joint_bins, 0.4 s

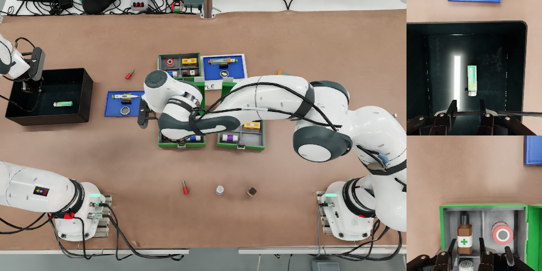R joints 58 52 13 -69 -8 121 -19, 278 176 79, -7 3 -100, 100 0 -7, 34. L joints -12 -4 33 -142 3 139 106, 440 701 167, 0 -1 -100, -100 -5 0, 35. Camera -99 25 1034, 35 1 -94, 0 -100 -1

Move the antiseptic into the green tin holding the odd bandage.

129 127 126 127 129 128 128 100 128 128 128 128 128 128 128 98
